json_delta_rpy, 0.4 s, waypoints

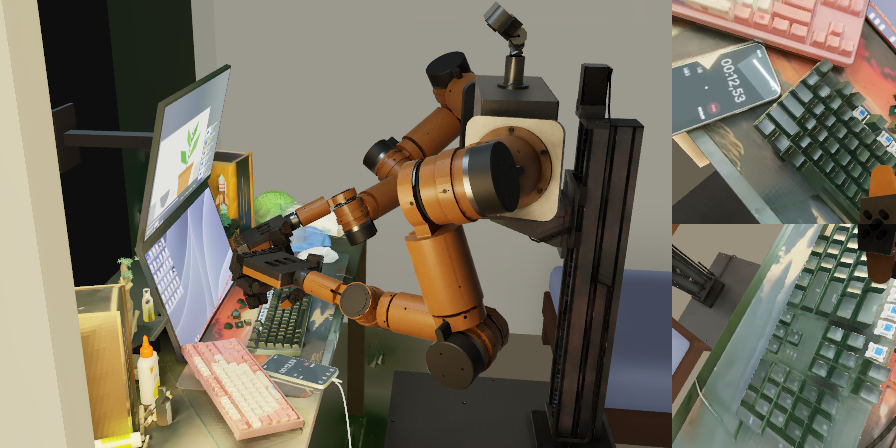R 506 35 52, -35 24 -91, -88 23 40, 56, tips -94 -73 149, -109 -132 154, -84 -147 147, -38 -90 41, -19 -109 34. L 461 181 81, 11 -16 -98, 99 5 10, 40, tips -96 76 147, -97 117 150, -73 133 147, -37 91 43, -18 109 35. Camera 83 1768 873, 13 -93 -34, -99 -14 0

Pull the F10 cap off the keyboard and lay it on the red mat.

{"right": {"position": {"x": 0.2, "y": -2.2, "z": -6.5}, "rotation": {"roll": -0.1, "pitch": 0.0, "yaw": 0.0}, "thumb": {"thumb_x": 0.2, "thumb_y": 0.2, "thumb_z": 0.1}, "index": {"index_x": -0.3, "index_y": -0.5, "index_z": 0.3}, "middle": {"middle_x": 0.1, "middle_y": 0.4, "middle_z": -0.6}, "ring": {"ring_x": 0.1, "ring_y": 0.1, "ring_z": 0.2}, "little": {"little_x": 0.0, "little_y": 0.0, "little_z": -0.1}}, "left": {"position": {"x": 0.2, "y": 0.1, "z": 0.1}, "grip": 0.26, "thumb": {"thumb_x": 0.0, "thumb_y": 0.1, "thumb_z": -0.1}, "index": {"index_x": -0.3, "index_y": 0.4, "index_z": 0.1}, "middle": {"middle_x": -0.2, "middle_y": 0.3, "middle_z": 0.0}, "ring": {"ring_x": -0.3, "ring_y": 0.2, "ring_z": -0.5}, "little": {"little_x": -0.4, "little_y": 0.2, "little_z": -0.8}}}
